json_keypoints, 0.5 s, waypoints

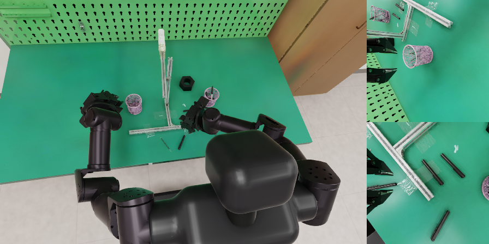R 438 -27 82, 5 2 -100, -64 -77 -5, 28. L 574 318 205, 49 -37 -79, 75 65 16, 29. Camera 7 184 1154, 40 -17 -90, -15 -98 11
{"right": {"points": [431.8, -29.5, 201.7, 452.9, -8.2, 83.0, 422.1, -45.1, 80.7]}, "left": {"points": [515.3, 362.7, 299.0, 592.5, 333.7, 208.5, 556.0, 302.1, 200.7]}}

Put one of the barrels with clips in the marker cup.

{"right": {"points": [424.0, -17.4, 187.0, 436.1, 3.1, 67.0, 412.7, -38.5, 67.0]}, "left": {"points": [515.4, 363.0, 299.1, 592.9, 334.0, 208.7, 555.9, 302.0, 200.8]}}
